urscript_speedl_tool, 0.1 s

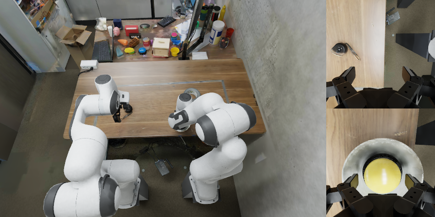R 112 1187 557, 0 100 0, 4 0 -100, 85. L -268 953 500, 1 100 -1, 5 -1 -100, 85. Camera 1250, -1 87 49, 100 1 0

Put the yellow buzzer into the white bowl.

speedl(in_tool([-0.001, 0.001, -0.192, 0.00, 0.00, 0.00]), a=5) # right
rq_move(0) # right
speedl(in_tool([0.000, 0.000, 0.000, 0.00, 0.00, 0.00]), a=5) # left
rq_move(0) # left
